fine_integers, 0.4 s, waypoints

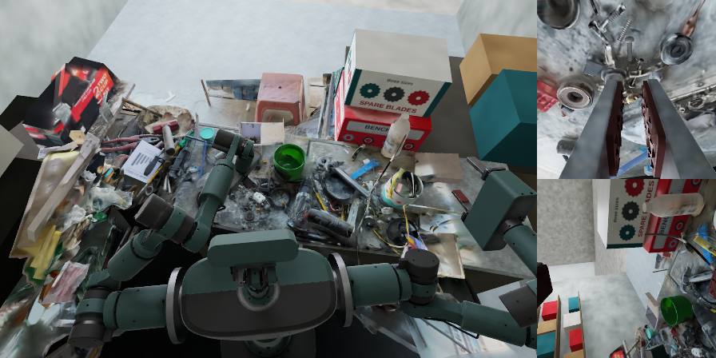R 179 -490 387, 94 -1 -35, -35 -1 -94, 86. L 412 57 60, 20 20 -96, -74 67 -1, 9. Camera -129 -20 983, 51 -3 -86, -9 -100 -2
17863,-48975,38734,-14689,14734,-10319,8600,41178,5740,6042,-11655,26251,1534,922

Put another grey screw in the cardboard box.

17878,-48986,38714,-14690,14740,-10310,8600,41065,5864,5734,-11585,26252,1403,864
